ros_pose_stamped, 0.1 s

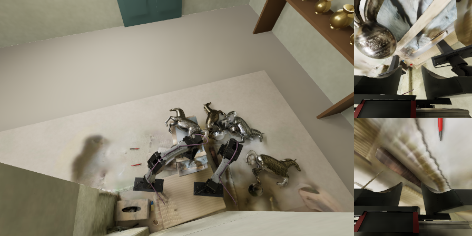R 312 -372 83, 15 7 -99, -47 -87 -13, 56. L 188 -46 378, -1 -6 -100, -42 -91 6, 59. Camera -163 3 1672, 47 3 -88, 7 -100 0
right_pose: {position: {x: 0.3117, y: -0.3719, z: 0.0827}, orientation: {x: -0.965, y: 0.248, z: -0.062, w: 0.052}}
right_gripper: {position: 0.0563}
left_pose: {position: {x: 0.1879, y: -0.0456, z: 0.3778}, orientation: {x: 0.976, y: -0.215, z: 0.001, w: 0.029}}
left_gripper: {position: 0.0586}

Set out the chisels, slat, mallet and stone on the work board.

right_pose: {position: {x: 0.3307, y: -0.3835, z: 0.0940}, orientation: {x: -0.926, y: 0.366, z: -0.068, w: 0.067}}
right_gripper: {position: 0.0547}
left_pose: {position: {x: 0.1787, y: -0.0094, z: 0.3883}, orientation: {x: 0.996, y: -0.085, z: 0.006, w: 0.020}}
